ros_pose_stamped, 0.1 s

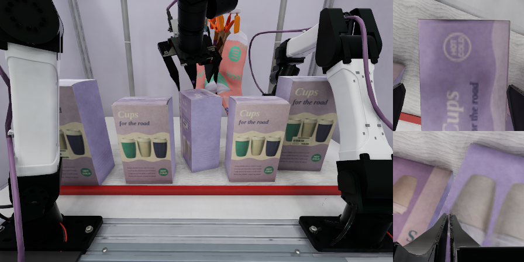R 337 -250 123, -21 35 -91, -5 -94 -35, 2. L 266 19 269, 67 8 -74, 33 -93 19, 85. Camera -250 7 338, 92 1 -39, 1 -100 0
right_pose: {position: {x: 0.3370, y: -0.2503, z: 0.1231}, orientation: {x: -0.978, y: 0.007, z: 0.111, w: 0.178}}
right_gripper: {position: 0.0022}
left_pose: {position: {x: 0.2664, y: 0.0194, z: 0.2690}, orientation: {x: 0.913, y: 0.189, z: 0.360, w: 0.028}}
left_gripper: {position: 0.0853}

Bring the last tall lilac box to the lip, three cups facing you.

right_pose: {position: {x: 0.3247, y: -0.2498, z: 0.1259}, orientation: {x: -0.977, y: 0.006, z: 0.139, w: 0.162}}
right_gripper: {position: 0.0177}
left_gripper: {position: 0.0860}
